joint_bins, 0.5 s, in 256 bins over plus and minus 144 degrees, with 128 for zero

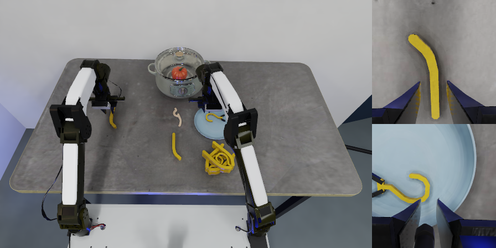R joints 18 146 146 -87 1 -161, 475 -149 59, 1 0 -100, -2 100 0, 17. L joints -1 144 140 -89 -1 178, 472 292 50, -10 0 -99, -1 100 0, 27. Camera -151 -42 852, 57 -1 -82, 0 -100 2

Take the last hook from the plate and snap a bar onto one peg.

128 128 128 128 128 128 52 128 128 128 128 128 128 75
